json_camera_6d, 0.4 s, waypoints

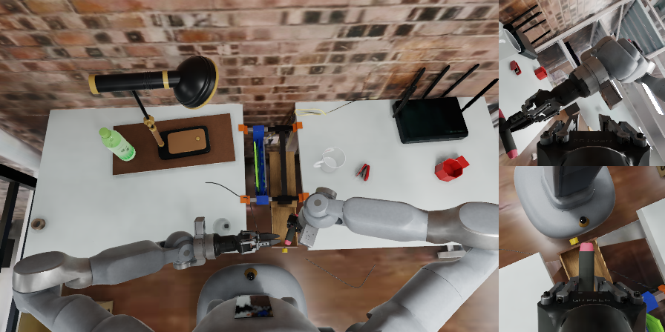R 154 226 1090, -15 36 92, -92 -40 1, 25. L 81 217 915, 99 -12 -3, -1 21 -98, 32. Camera 1148, 0 -31 -95
{"right": {"position": [0.154, 0.226, 1.090], "rotation": [-0.367, 0.845, -0.388, -0.918, -0.396, 0.006], "gripper": 0.025}, "left": {"position": [0.081, 0.217, 0.915], "rotation": [-0.121, -0.971, -0.207, -0.009, 0.210, -0.978], "gripper": 0.032}}

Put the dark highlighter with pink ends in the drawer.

{"right": {"position": [0.124, 0.230, 1.134], "rotation": [-0.037, 0.952, -0.304, -0.998, -0.052, -0.040], "gripper": 0.000}, "left": {"position": [0.081, 0.217, 0.915], "rotation": [-0.121, -0.971, -0.208, -0.010, 0.211, -0.977], "gripper": 0.033}}
